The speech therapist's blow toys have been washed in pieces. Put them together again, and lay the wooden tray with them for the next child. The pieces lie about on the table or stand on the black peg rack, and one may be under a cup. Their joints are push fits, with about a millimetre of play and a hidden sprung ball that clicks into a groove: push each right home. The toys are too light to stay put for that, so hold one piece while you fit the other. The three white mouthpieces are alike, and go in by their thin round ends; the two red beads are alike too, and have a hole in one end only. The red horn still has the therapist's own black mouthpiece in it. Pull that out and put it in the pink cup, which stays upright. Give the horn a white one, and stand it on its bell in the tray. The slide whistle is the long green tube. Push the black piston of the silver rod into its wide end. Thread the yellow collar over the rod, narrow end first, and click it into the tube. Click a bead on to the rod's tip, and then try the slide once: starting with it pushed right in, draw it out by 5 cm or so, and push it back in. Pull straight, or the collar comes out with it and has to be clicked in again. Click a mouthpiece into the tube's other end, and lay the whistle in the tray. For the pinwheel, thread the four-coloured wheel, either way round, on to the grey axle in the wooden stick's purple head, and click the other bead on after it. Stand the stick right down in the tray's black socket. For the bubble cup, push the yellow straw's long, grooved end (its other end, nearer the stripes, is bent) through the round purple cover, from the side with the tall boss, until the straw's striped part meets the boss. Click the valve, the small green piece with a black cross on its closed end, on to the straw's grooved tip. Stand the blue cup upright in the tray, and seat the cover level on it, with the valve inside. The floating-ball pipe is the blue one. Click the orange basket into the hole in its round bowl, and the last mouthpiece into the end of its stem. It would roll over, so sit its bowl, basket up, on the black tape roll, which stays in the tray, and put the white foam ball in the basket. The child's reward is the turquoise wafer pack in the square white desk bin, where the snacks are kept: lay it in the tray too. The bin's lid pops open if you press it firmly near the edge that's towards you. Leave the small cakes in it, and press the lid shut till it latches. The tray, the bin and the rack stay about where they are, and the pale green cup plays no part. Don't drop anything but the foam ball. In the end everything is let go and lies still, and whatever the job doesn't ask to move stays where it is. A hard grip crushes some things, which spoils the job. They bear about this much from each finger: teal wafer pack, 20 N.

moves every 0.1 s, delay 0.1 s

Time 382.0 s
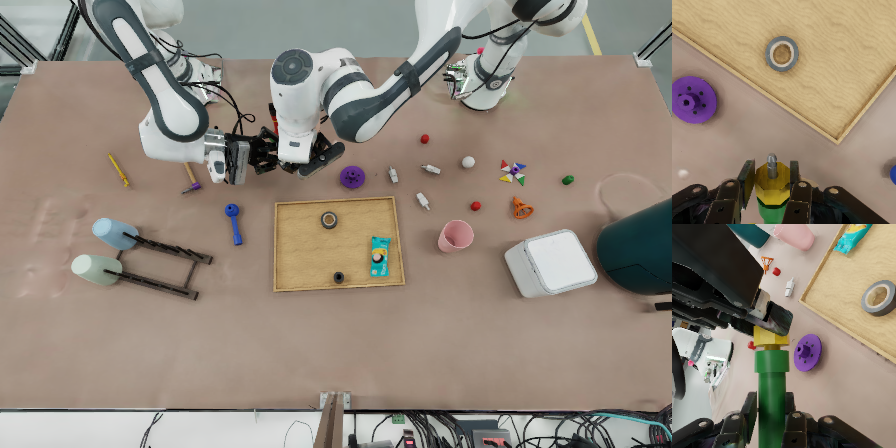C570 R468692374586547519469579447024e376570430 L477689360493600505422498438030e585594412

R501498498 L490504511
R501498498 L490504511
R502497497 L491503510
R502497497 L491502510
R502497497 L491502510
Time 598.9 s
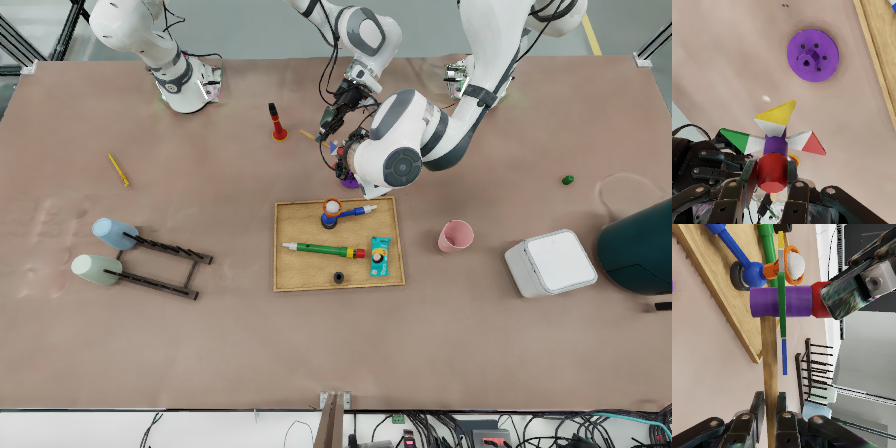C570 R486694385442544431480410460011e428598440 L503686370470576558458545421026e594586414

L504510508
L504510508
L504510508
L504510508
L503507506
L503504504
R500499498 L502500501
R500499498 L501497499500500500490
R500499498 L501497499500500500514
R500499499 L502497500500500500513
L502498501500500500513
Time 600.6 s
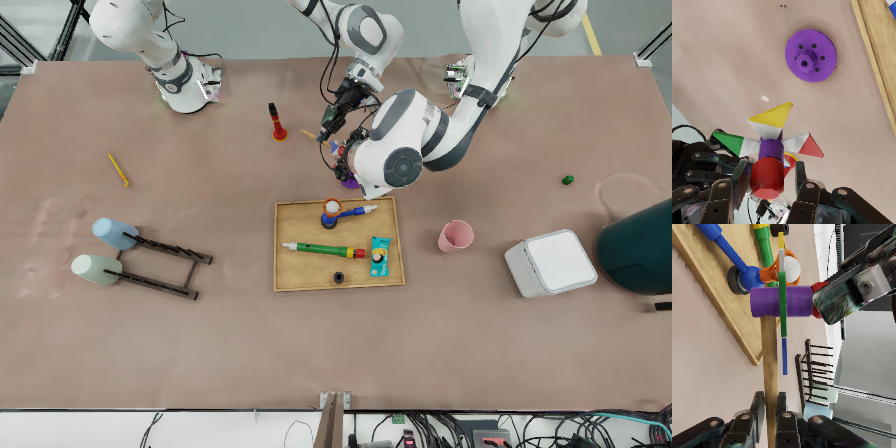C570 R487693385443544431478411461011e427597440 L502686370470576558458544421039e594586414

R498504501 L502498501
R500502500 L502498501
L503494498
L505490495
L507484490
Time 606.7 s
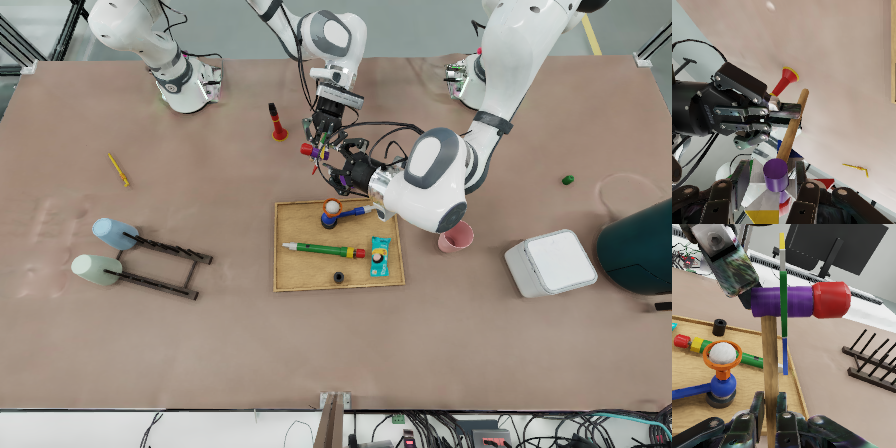C570 R485689367471547417408462511011e413582441 L494670358436544564465557426039e599591404

L494503503
L493504503
L493505503
L494504502
L496503501
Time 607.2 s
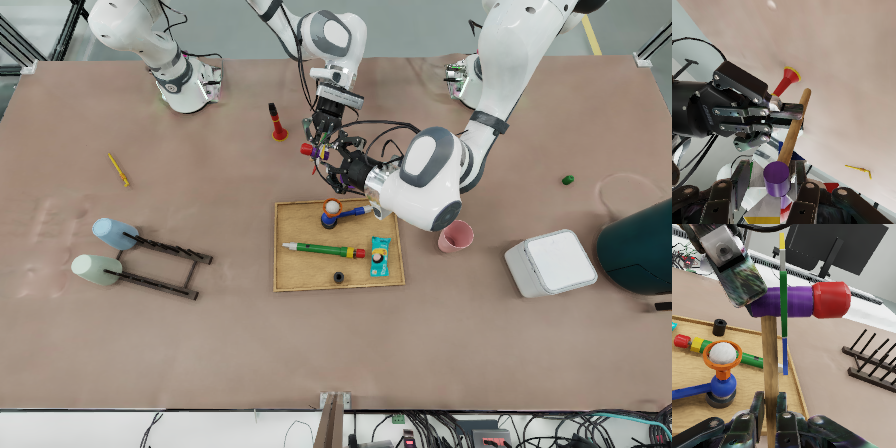C570 R485689367471547417408462511011e413582441 L493671359437543564464557426039e599591405

L497502500
L498502499
L499502499
L499502499
L499502499
L499502499
L499502499
hold
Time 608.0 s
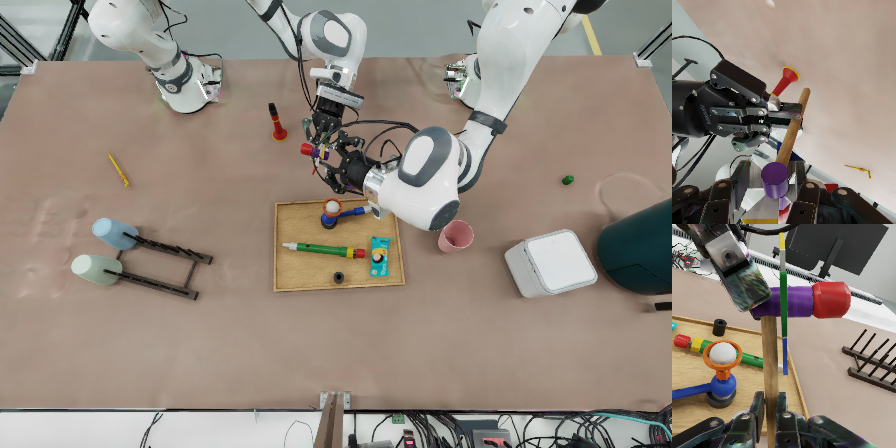C570 R485689367471547417408462511011e413582441 L492671359436544564465557426039e598592405

hold
L500501502
L501500502
L501499502
L501498501
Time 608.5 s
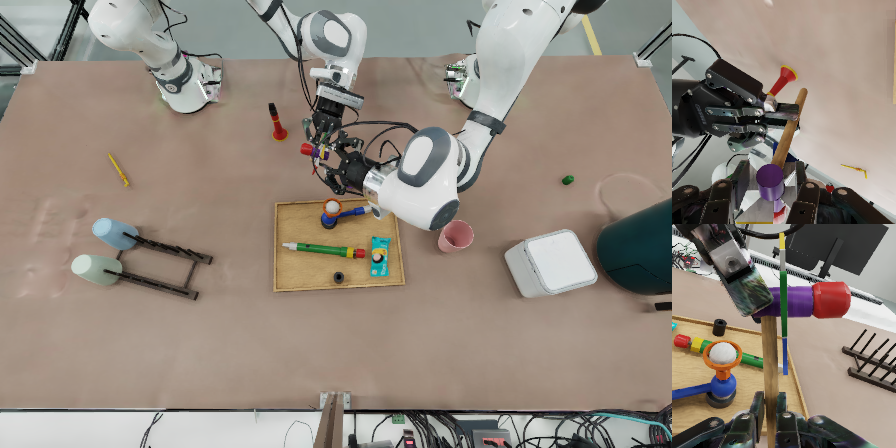C570 R485689367471547417408462511011e413582441 L492672359436544563466557425039e598592405

L501498501
L501498501
L501498501
L501498501
L501498501
L501498501
L501498501
L501498501
L501498501
L501498501
L502498501500500499461
L502498501500500499461
L502499501500500499464
L502500501500500499479
L502500501500500500479
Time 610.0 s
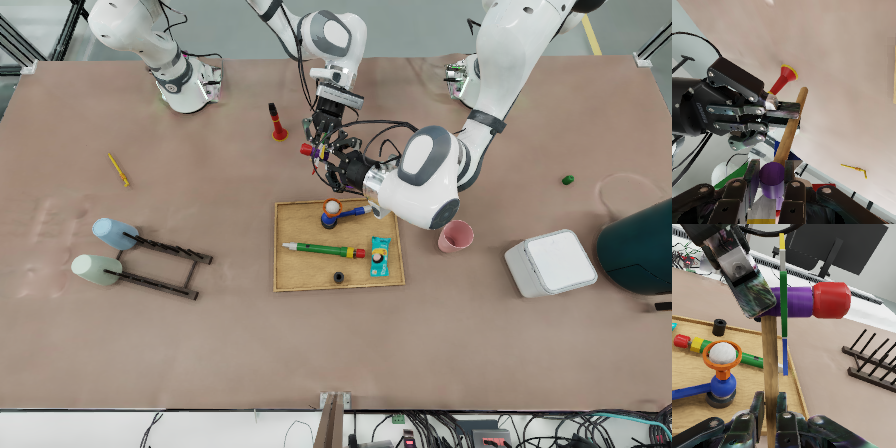C570 R485689367471547417408462511011e413583441 L492672359436544563466557425021e599591405

L502500501500500500479
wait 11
R499500499500501500516
R499500499500501500516
R499500499500501500516
R499500500500500500507
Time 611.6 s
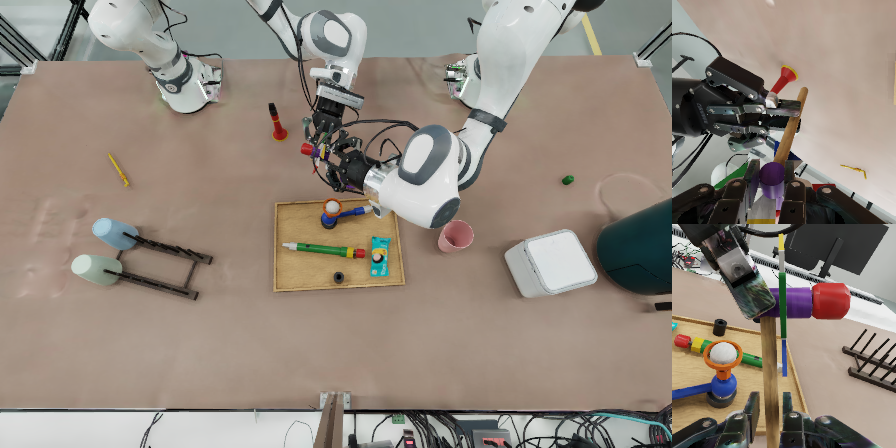C570 R485689367471547417408462511023e413583441 L492672359436544563467558425021e599591405

hold
L499498499
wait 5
R502498507
R504495511
R506491518
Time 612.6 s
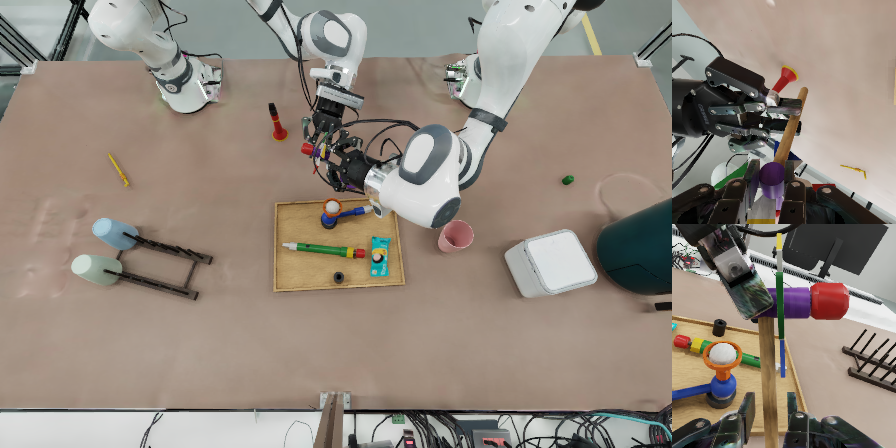C570 R485689368471547417408462511027e413582441 L492672359436544563467558425021e599591405

R507486523
R507481526
R507477527
R489478517500500500500 L501493486498497497490
R472480507502498500500 L503487472495494494490
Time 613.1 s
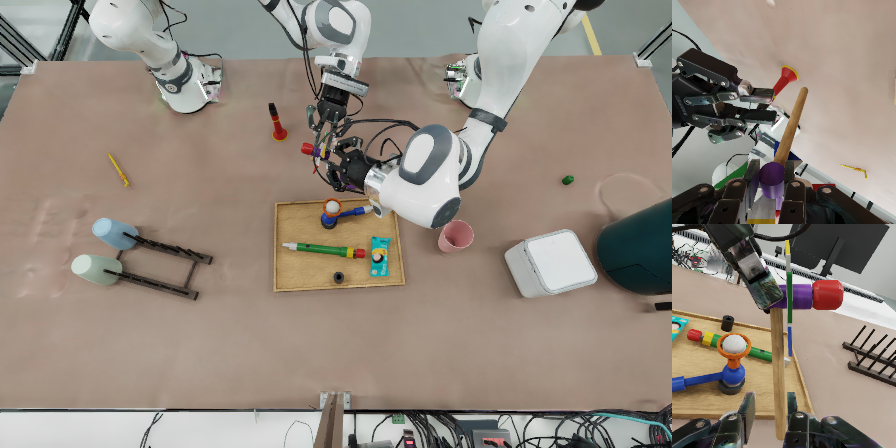C570 R489687376472548417408463510027e412582443 L492672359436544563466557425021e599591405

R456482498504497500500 L504481461494491491490
R445485494505496500500 L506478454493489488490
R439487491506495499500 L507479453492489486490
R439487491506494499500 L507483454492489485490
R441493489506493499500 L507489453491489485490
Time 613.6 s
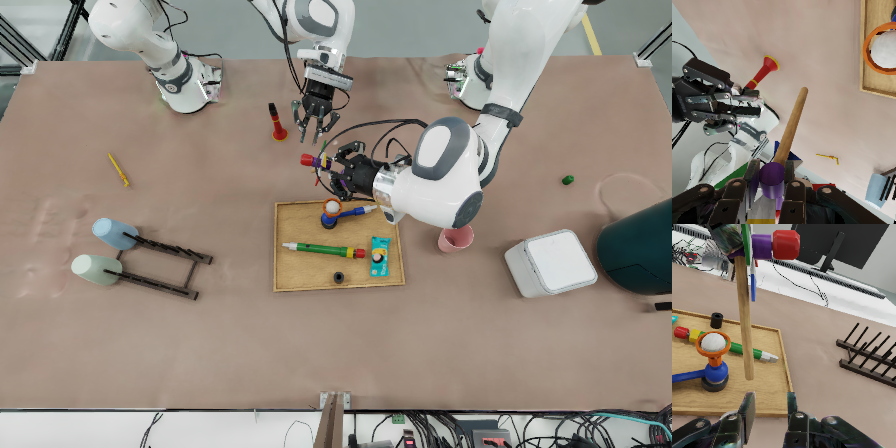C570 R477683376474551418407464507027e402575446 L494663346432551553478555419021e600589406

R443497486506492500500 L506493451491488485490
R447501483505492500500 L506497450491488485490
R452507477504491500500 L506504449492488485490
R457512473504491499500 L506510447492488485490
R461516472504491500500 L504516445492488486490
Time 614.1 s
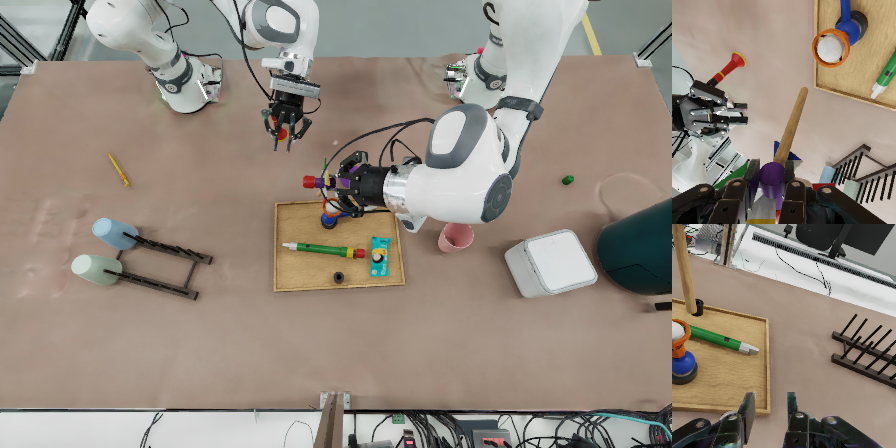C570 R460685370480558421406466499027e388568448 L497657330432563538497549413021e600589406

R466519471504492499500 L502526444492487486490
R470522471504492499500 L501534444492487487490
R474523471504493499500 L500538446492487487490
R481527471504493498500 L500540447491487487490
R488533470505493498500 L501540448491487487490
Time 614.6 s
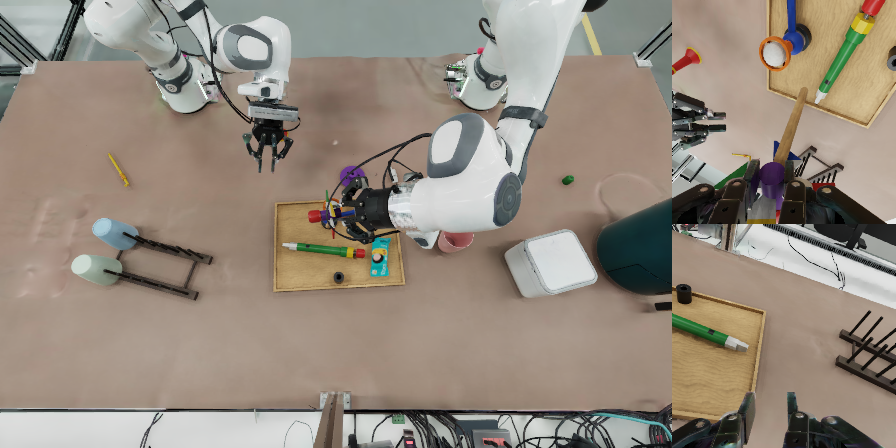C570 R449693359487563423406467490027e384568445 L500662313435573522516541410021e598593404

R494536471505494498500 L501537451491487488490
R509537474505494499500 L501535456492488489490
R526535477505494498500 L501532461493489490490
R537532480504493498500 L500530465493490491490
R541528483503493498500 L500527471494492492490
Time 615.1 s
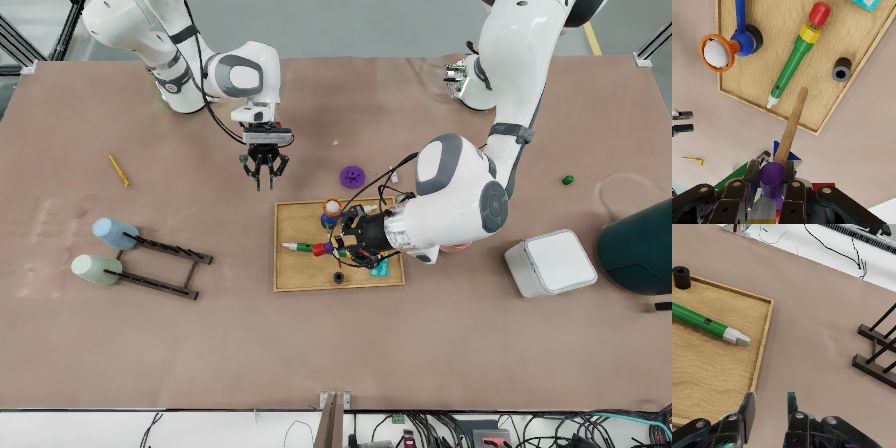C570 R449704351493568427406470482027e388571438 L501673300439579508531533411021e594598401

R538524486503494498500 L499525476495494493490
R533519489502495499500 L499522481496495493490
R527514492502495499500 L499519483496496494490
R523510495501496499500 L499517485497497494490
R519508496501496500500 L498516488497497494490
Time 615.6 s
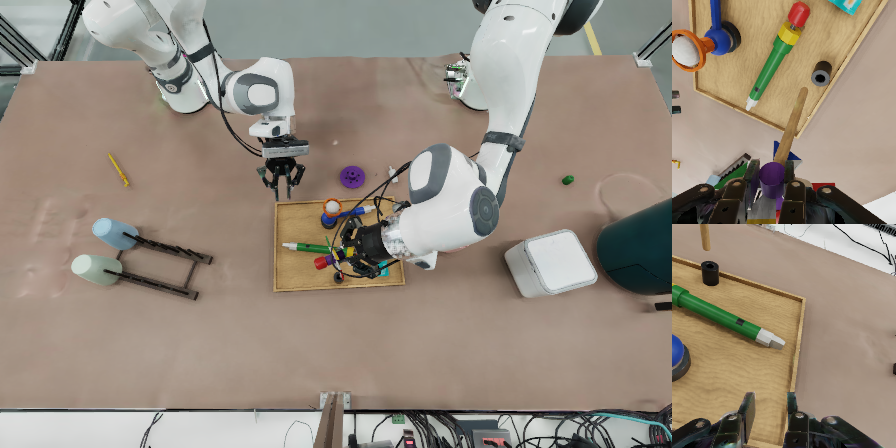C570 R460711347497571430407473477027e397576431 L501678295441581502537529412021e592601400

R516507497501496500500 L498516489497498495490
R515507497501496500500 L498515489497498495490
R514507497502496500500 L498515490497498495490
R511506497501497501500 L498514490497498495490
R508505497501497501500 L498515491497499495490
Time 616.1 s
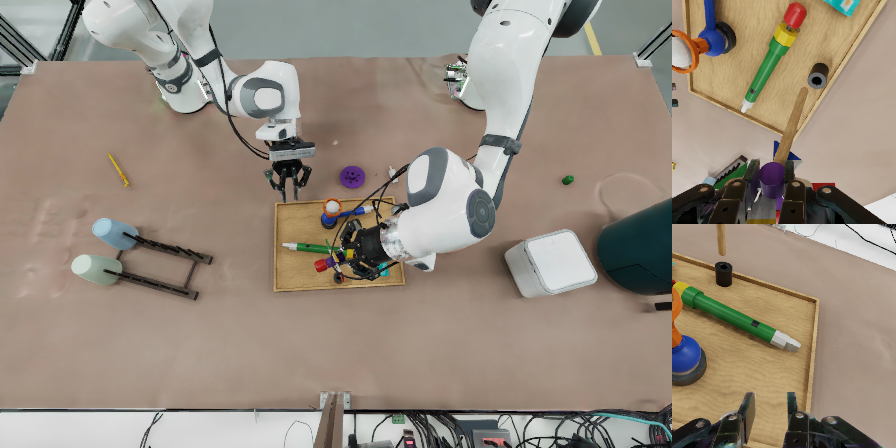C570 R465713347500572430407475475027e399578429 L501680295442581501538529412021e592602399

R505504498501497501500 L498517491498499495490
R504503499501497501500 L499515491498499495490
R503502499 L499514491497499495490
R502502498 L498511491497499496490
R502502498 L498510491497499496490
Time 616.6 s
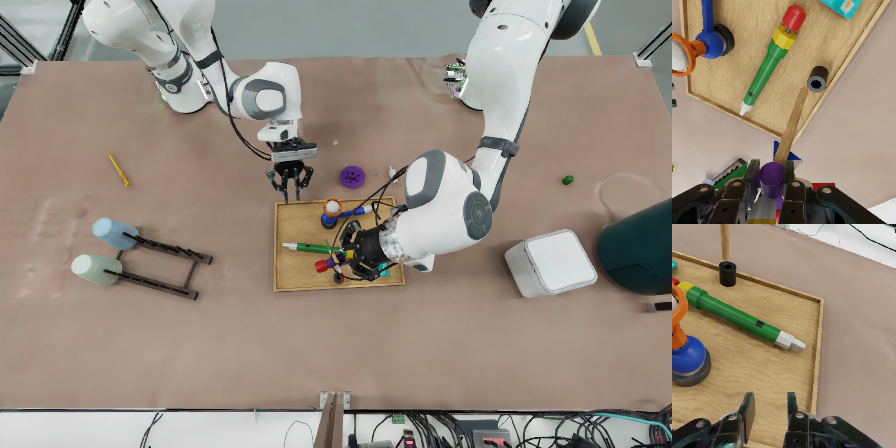C570 R466713346500572431407475474027e400579429 L501682295442582502538529412021e591603399

R502502498 L498509491497499496490
R501502498 L498509491497499496490
R501502498 L498509491497499496490
R501502498 L498508493498499496490
R501502498 L498506494499499497490
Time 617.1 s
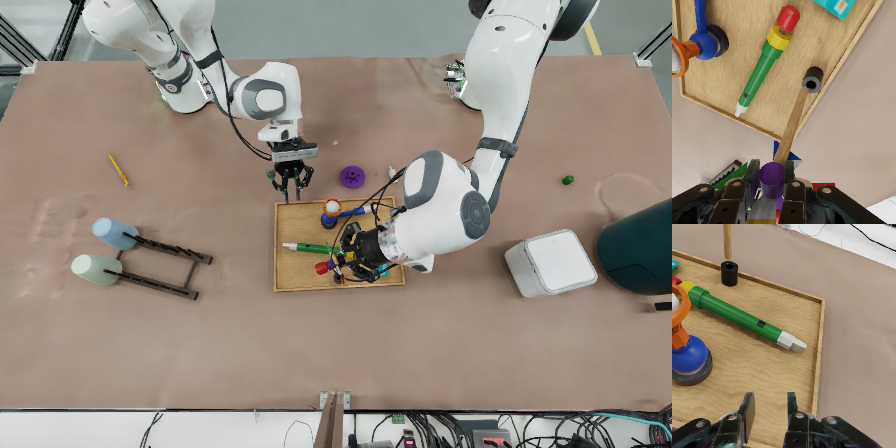C570 R466713347500572431407475473027e400579429 L501684294444583500539526412021e591604399

R501502498 L498503496
R501502497 L500501497
R500502497 L501500498
R500501498 L502500498
L502500499
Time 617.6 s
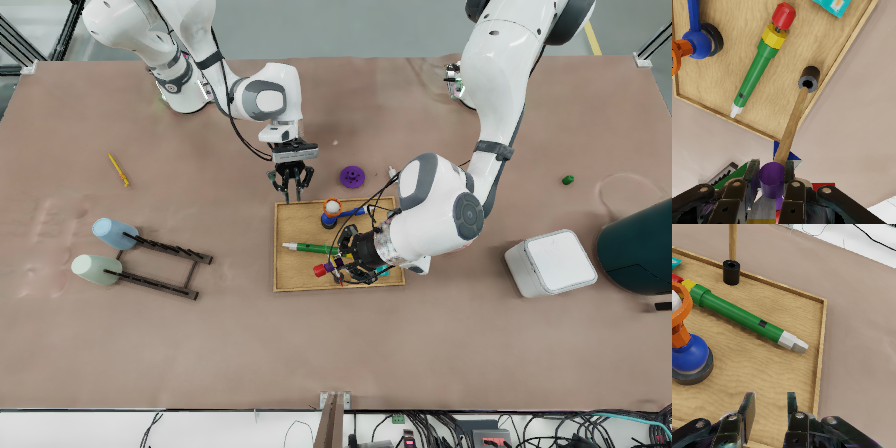C570 R467714346501573431407475472027e400579428 L501685293445583499539525412021e590605398

L502501499
L502501499
L502501499
L502501499
L502500499
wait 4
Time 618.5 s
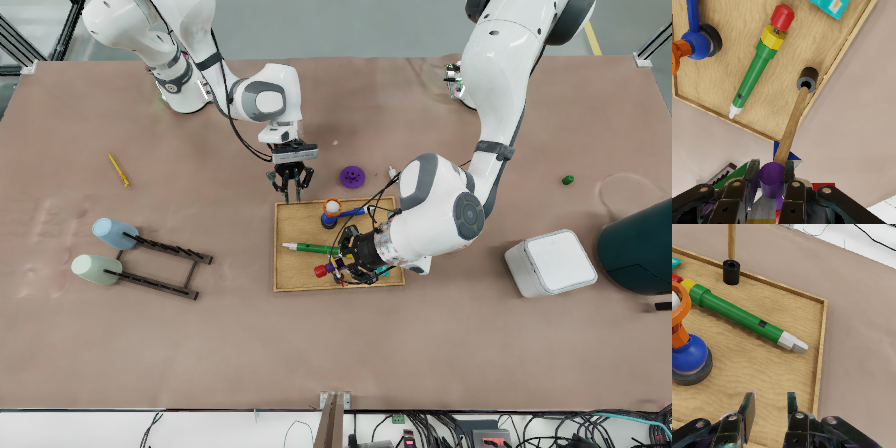C570 R466714346501573431408474472027e400579428 L501685292445584499540525412021e590605398

hold
L500502500
L500504501500500501490
L501506501
L501506501
L501506501
L500505502
L500504502
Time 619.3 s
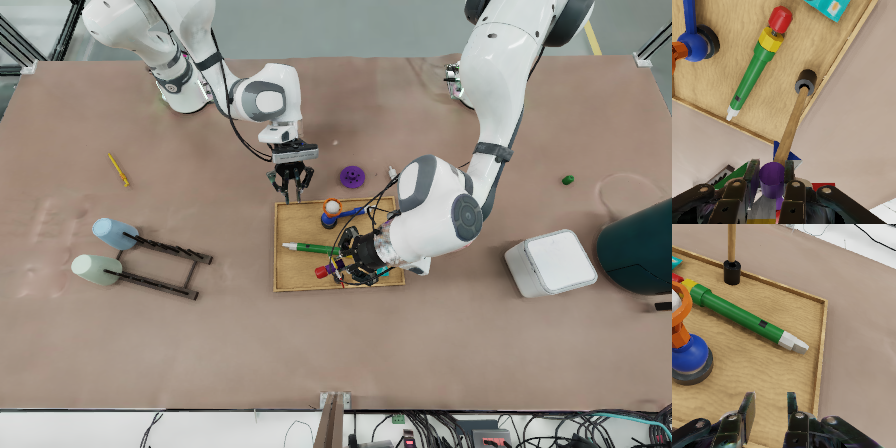C570 R467714346501573431408474472027e400579428 L501686292446584499541525412021e590606398

L500504502
L500503502
L500502502
L500501502
L499500503
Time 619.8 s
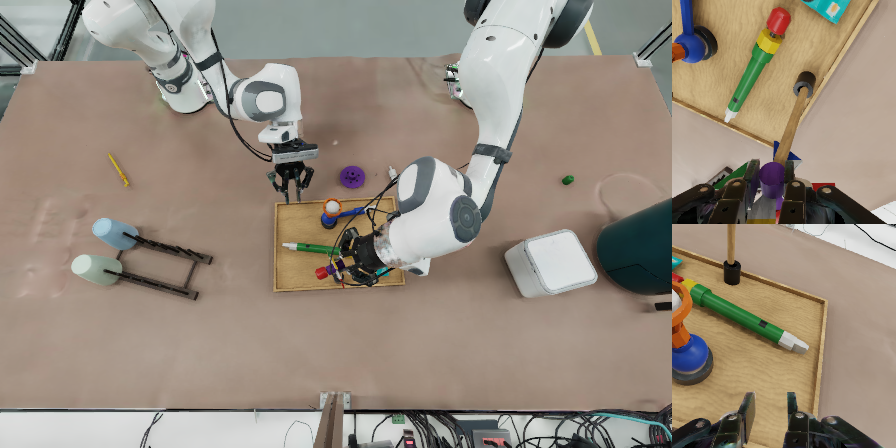C570 R467714346501573431408474472027e400579428 L501688292446584499541525412021e590606398

L499500503
L499500503
L499500504
L499500504
L499500504
L499500504
L499500504
L499499504
L500499504
L500499504
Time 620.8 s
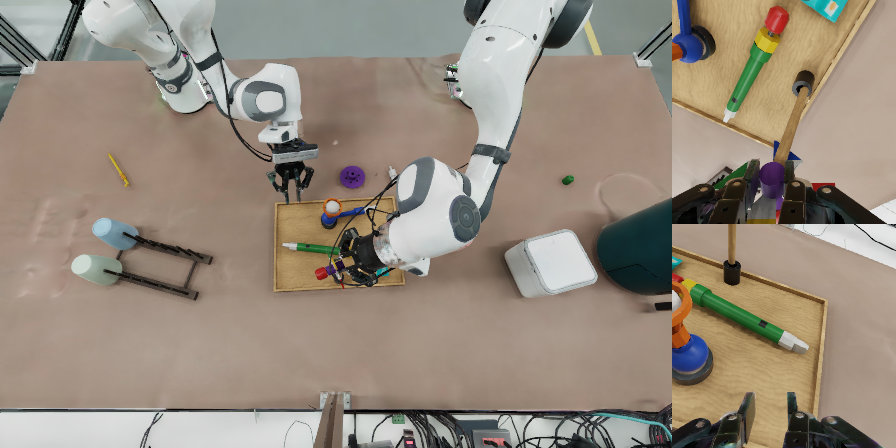C570 R467714346501573431408474472027e400579428 L501688292446584498540524412021e590606398

L501499503
L501499504
L501499504
L501499504
L501499504
L501499504
L501499504
L501499503
L501499503
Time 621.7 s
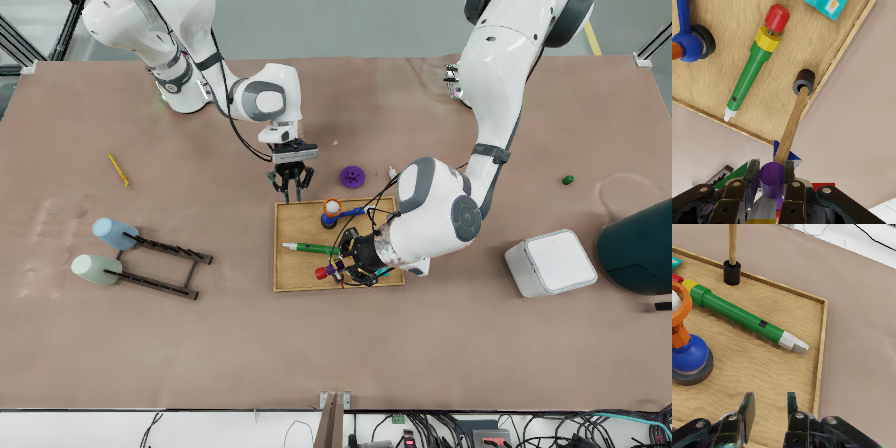C570 R467714346501573431408475472027e400579428 L501688292445583498540525412021e590606398

L501498502
L501495500
L501495500
L501495499
L501495499
L501496499
L501497499
L501500499
L501502499
L501505499
L501507499
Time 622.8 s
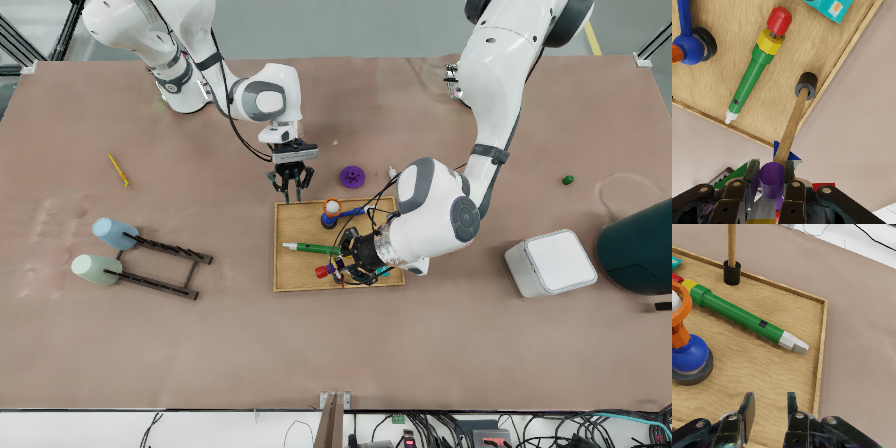C570 R467714346501573431408475472027e400579428 L501690293445583499540525412021e590606398

L500507499
L500507498
L500508498
L499508498
L499510497
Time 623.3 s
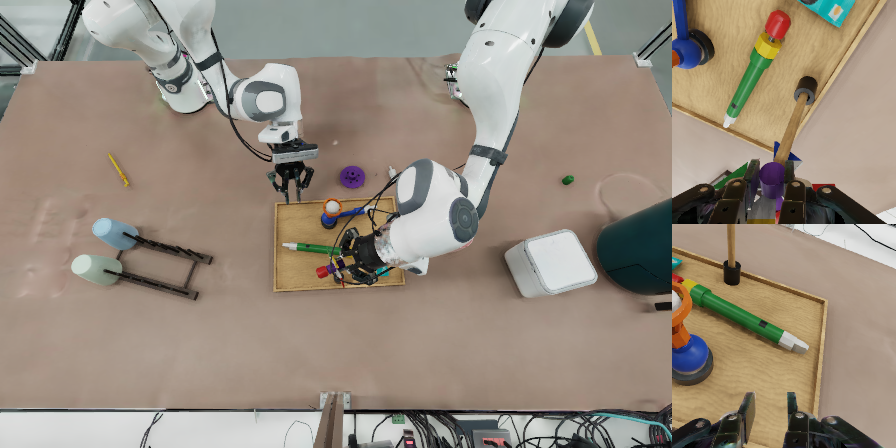C570 R467714346501573431408475472027e400579428 L501692293445583499540525412021e590606398

L499511497
L499510496
L498511496
L498511496
L498509495
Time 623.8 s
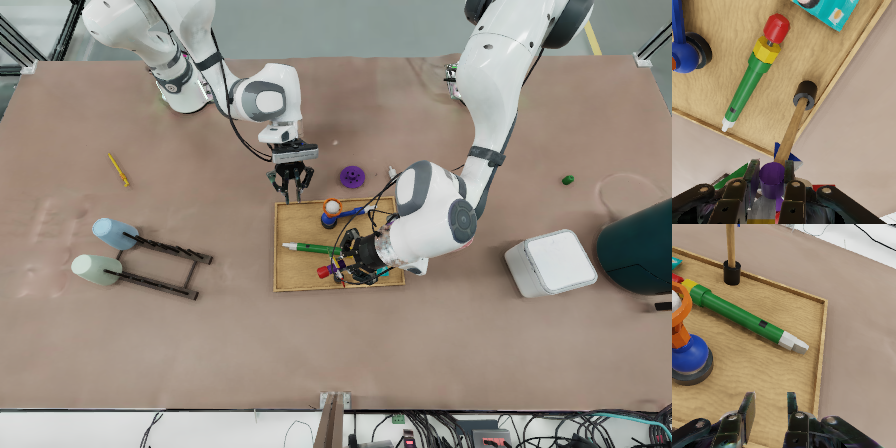C570 R467714346501573431408475472027e400579428 L502694294445583499540525412021e590606398

L498507495
L498505495
L498504495
L497503495
L497503495
L497503495
L497503495
L497503495
L497503495
L497503495
L497503495
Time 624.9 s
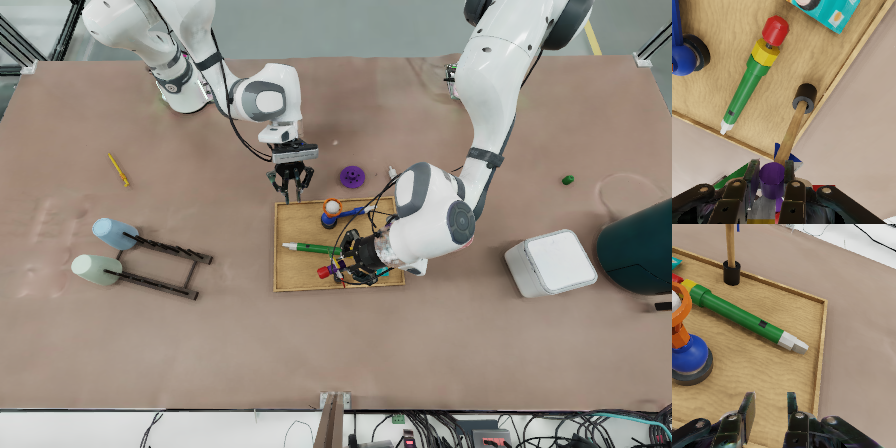C570 R467714346501572431408474472027e400579428 L502696294445583499540525412021e590607397

L498502495
L498501496
L499500497
L500500497
L500500498
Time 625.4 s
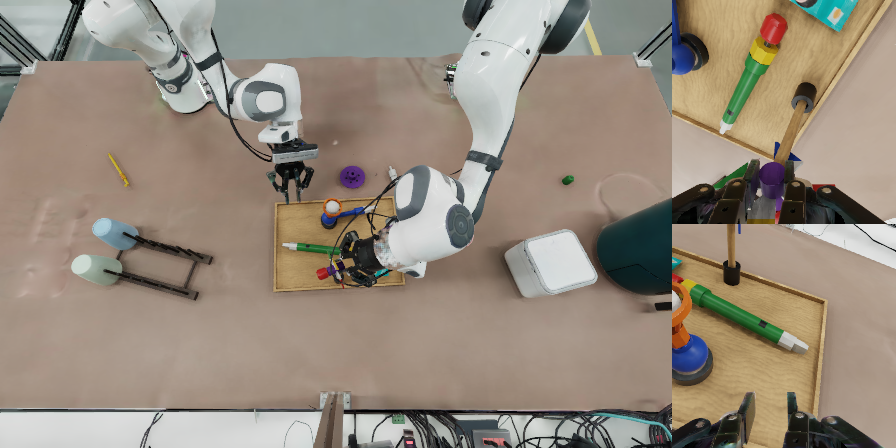C570 R467714346501572431408474472027e400579428 L501696293444583500539526412021e589608396

L500500498
L500500499
L501500500
R498500504504496505516 L501500500499500500515
R497500509509491509516 L501500500499500500515
R496499513514486512515 L504494500499500500515
R495498516517484513500 L507488500499500500507
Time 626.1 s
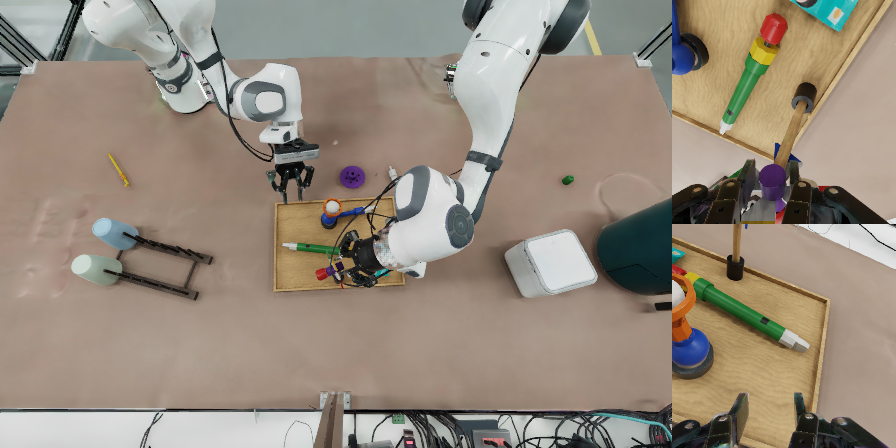C570 R466714347500575433410471467041e400579428 L501697293444583500539526412033e590608396

R493495517518483512500 L513478500
R492495519518482511500 L517469501
R492495521518481510500 L521462503
R492495521517481509500 L524457506
R492495521517480508500 L521466509
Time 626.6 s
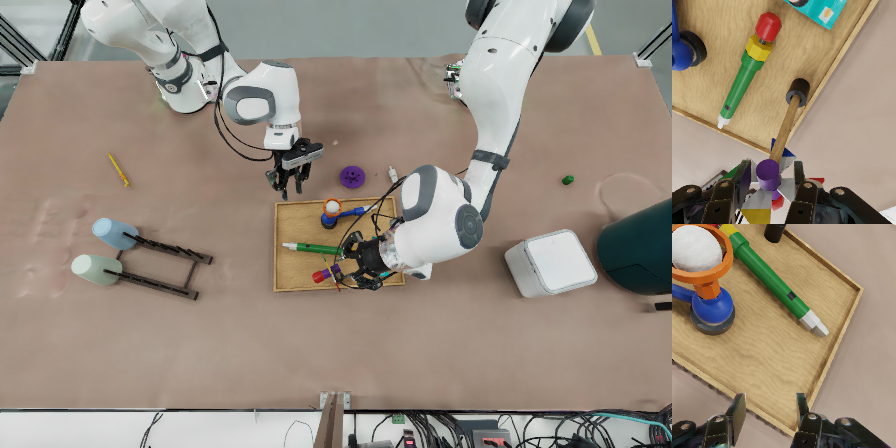C570 R465714352499587450425466443043e396577428 L504692291443582498540525412036e591607396

R492495521517480507500 L518476511
R493495520517479506500 L515487513501501497500
R493494519517479505500 L512494513501501497500
R492494518517479505500 L512496513500501497500
R491494518516479505500 L512495512500501497500
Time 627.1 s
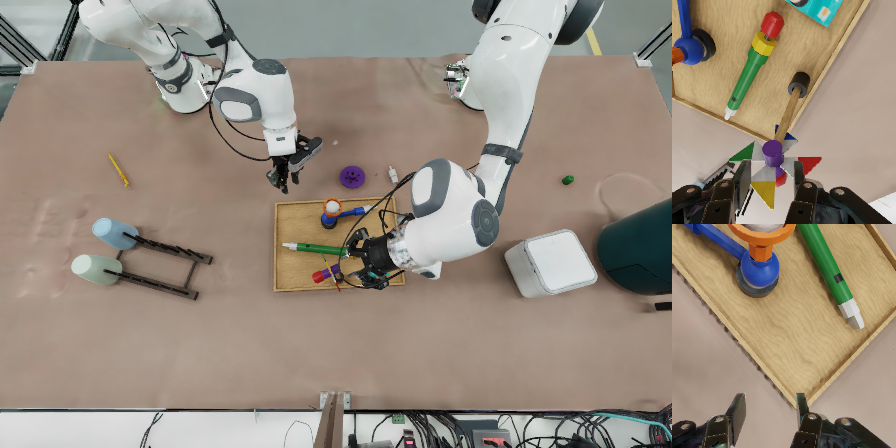C570 R464714358500595470446474420043e391575428 L505686291442582499539526412036e593604397

R491493517516479504500 L512494511500501497500
R492493517516479503500 L511493510500501497500
R493493517516479502500 L511493510500501497500
R494493515516479501500 L511493510500501497500
R496492514516479500500 L511493510500501497500
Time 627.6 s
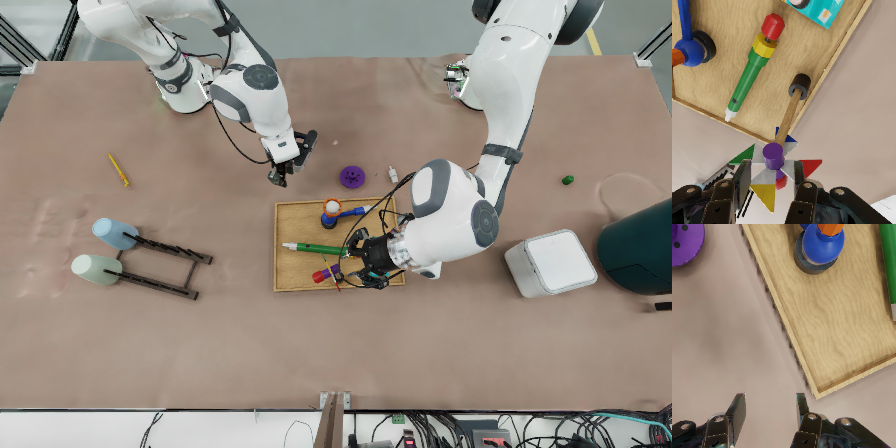C570 R461713365499599490471490405043e388574427 L506687291443582499539527412036e593604397

R498492512516479499500 L511493510500501497500
R499492512517479497500 L511493510500501497500
R500492512517479496500 L511496509500500497500
R501493512518479495500 L509500508500500497500
R503495512518479494500 L505504506
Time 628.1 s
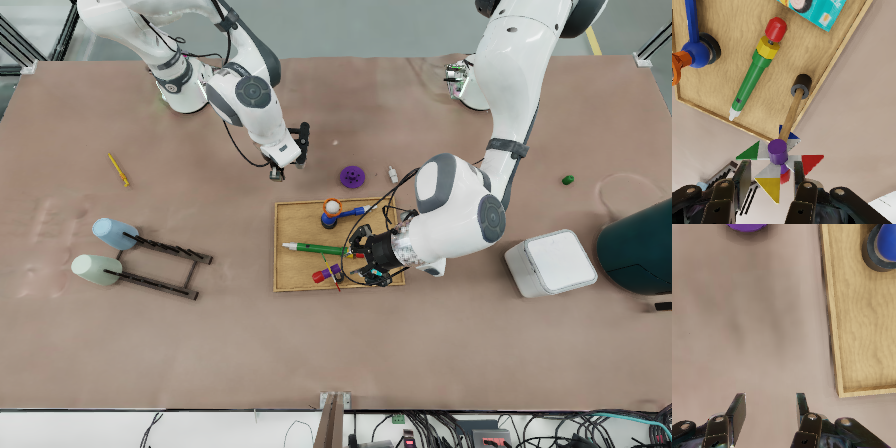C570 R457712371497600509498509400043e385574426 L507683292443582499539526412036e594602398

R505496512518479493500 L503507504
R506498512519479492500 L501508502
R507499512519480490500 L501508501
R508500511520481489500 L501507500
R509499511520481488500 L501507499
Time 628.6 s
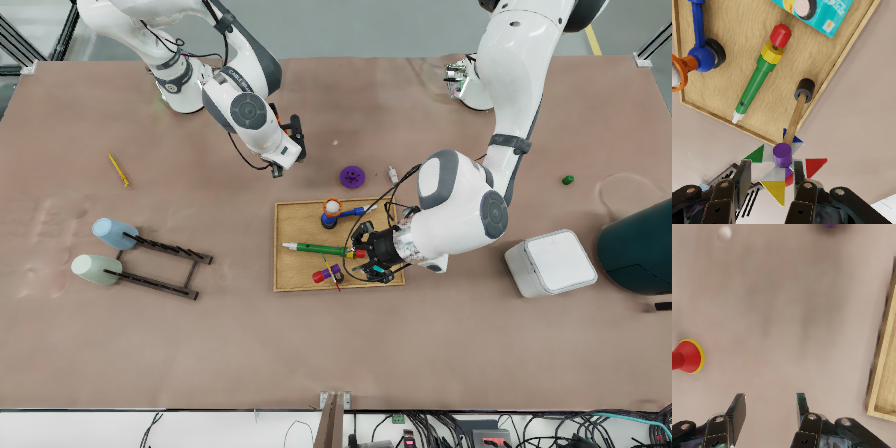C570 R454710377495596528525528407043e384575423 L508683294443582500539527412036e594600400

R509499511520481487500 L501506499
R510498511520482486500 L501506499
R510498511520483485500 L500506499
R510497512520483484500 L500506499
R510497512520483484500 L500506499
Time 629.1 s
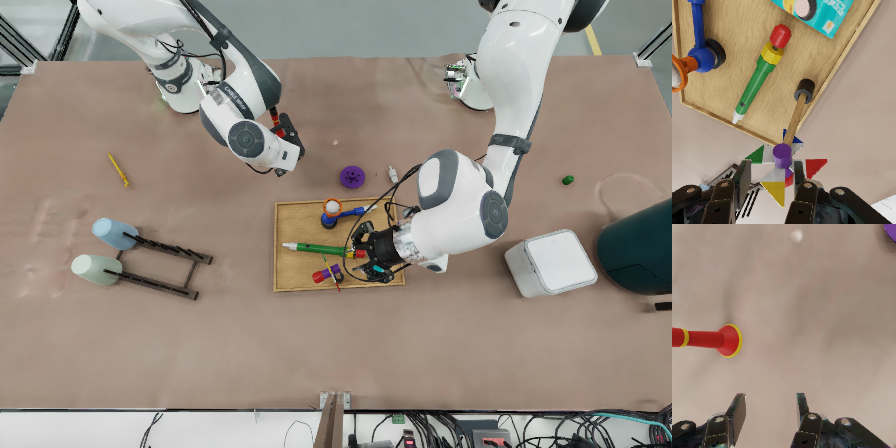C570 R452709384495587549552544427043e382579415 L508683294443582500539527412036e594600400

R510497512520484483500e491523465 L500506499
R511497512521485482500e491525465 L501506499
R511497511521486481500 L500506498
R511497510521486480500 L500504498
R512496511521487479500 L500504497
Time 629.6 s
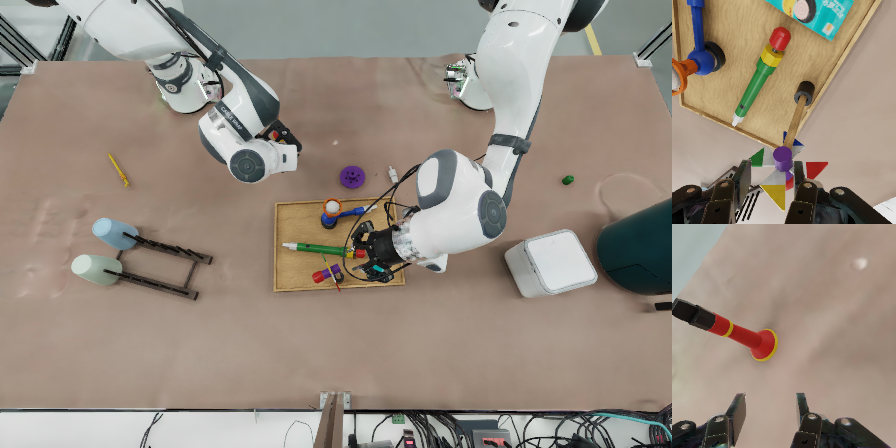C570 R450709389494577564570549448043e380584408 L508684294444583500538526411036e594600400

R512495512521488479500 L500503497
R512495512521489478500 L500503497
R512495512521490477500 L500503497
R512495512521491477500 L499503497
R511495512521491476500 L499503497
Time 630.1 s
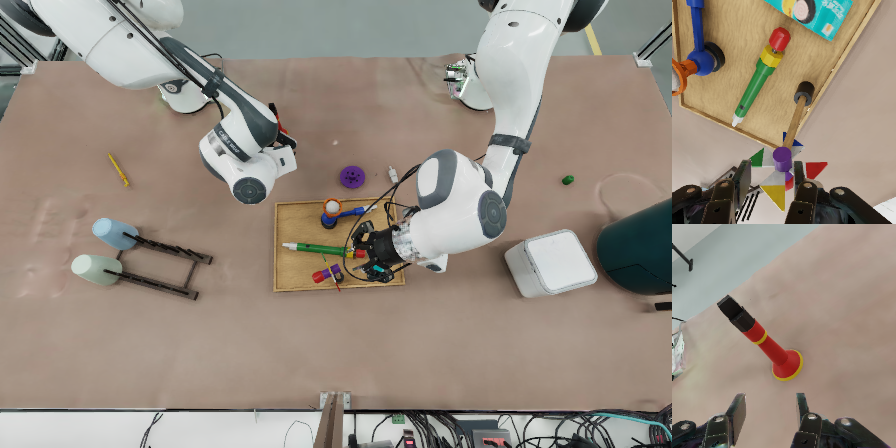C570 R448708394494562578587542473043e378591399 L509684294444583500538526411036e594600400

R511495512521492476500 L499503497
R512494512522493476500 L499503497
R512494512522494475500 L499503497
R512495511522495475500 L499503498
R512495511521496474500 L499503498
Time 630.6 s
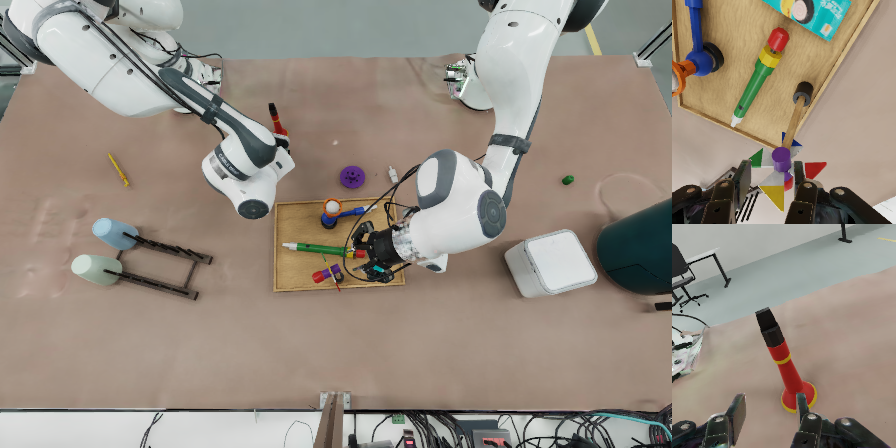C570 R447707400493545589597525494043e375600392 L509684294444583500539526411036e594600400

R513495511521497475500 L499502498
R514495507517500480500 L499502498
R514496506512502486500 L499502498
R514496505508503490500 L499502498
R513495506506503492500 L499502498
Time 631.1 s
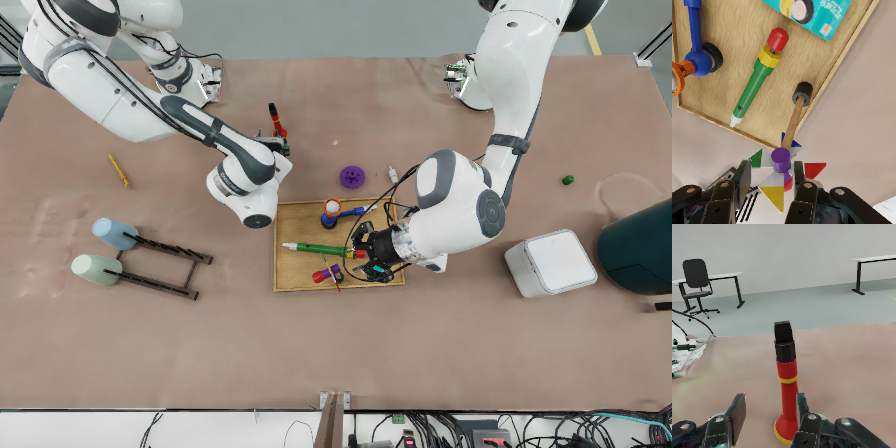C570 R446707404494530595600507504043e373609386 L509684294445583500539525411036e594600400

R512495507505503493500 L499502498
R511496509505504493500 L499502498
R510497509505504494500 L499502499
R510497508504504494500 L499501499
R510497506504504494500
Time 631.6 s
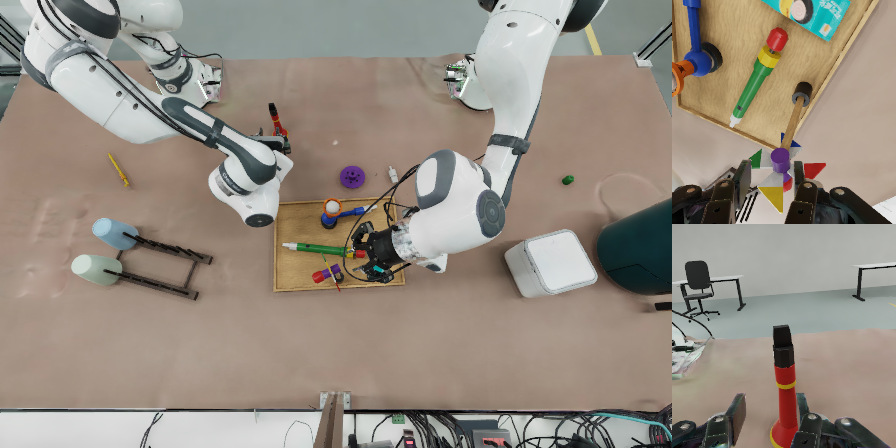C570 R447707406494529596600505505043e373610385 L509684294445583499539525411036e594600400

R511497504503504494500
R511498503503505494500
R510498503503505495500
R510498503503505495500
R510498503503505495500
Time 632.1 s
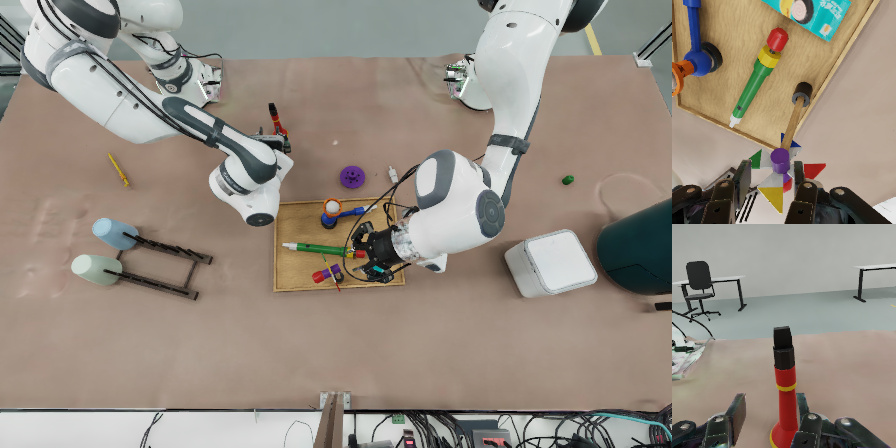C570 R447707407494528596600505505043e373610385 L509685294445583499539525412036e594600400

R510498503503505495500
R511498503503505495500
R509499503503504495500
R506500502502503497500
R505501501501502497500
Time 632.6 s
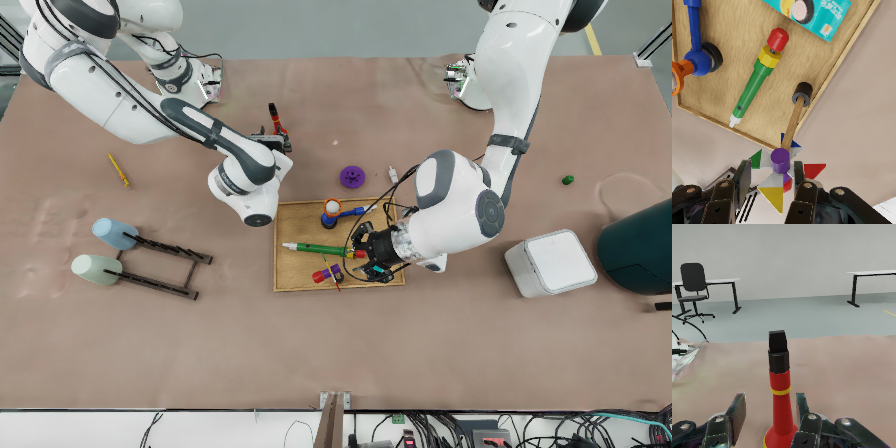C570 R448706407497527596600502503043e372610385 L509685294445583499539525412036e594600400

R505501501
R505501501
R505501501
R505501501
R505501501
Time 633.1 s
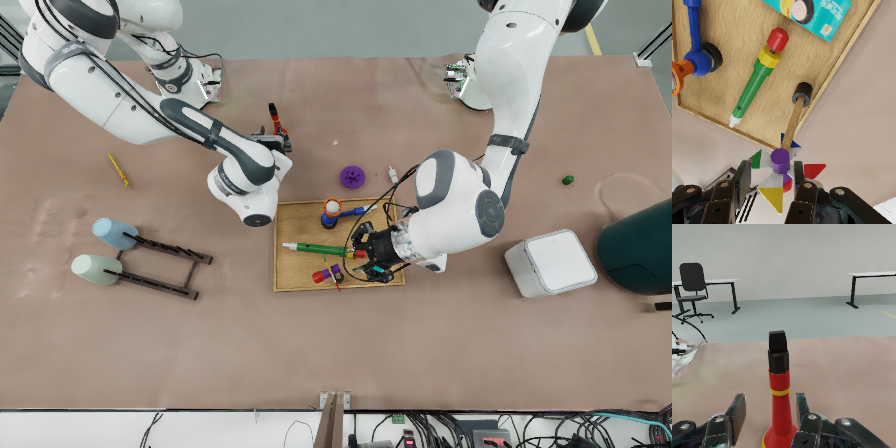C570 R448706407498526596600501502043e372610385 L509685294445583499539525412036e594600400

R504501501
R503500501
hold
hold
hold
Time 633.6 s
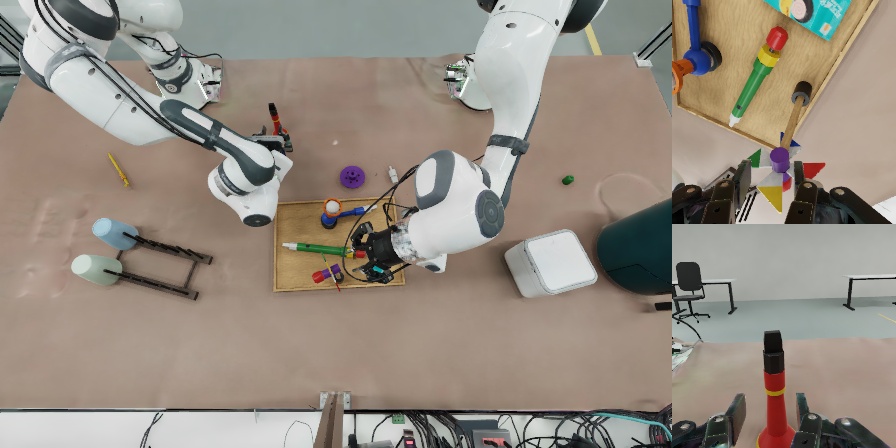C570 R450707408499526597600500501043e372611385 L508685293445583499539525412036e594600400

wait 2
R500502510500499500500
R500503519500497500500
R500503519
R499504521
R498505520499497500500
R498505517
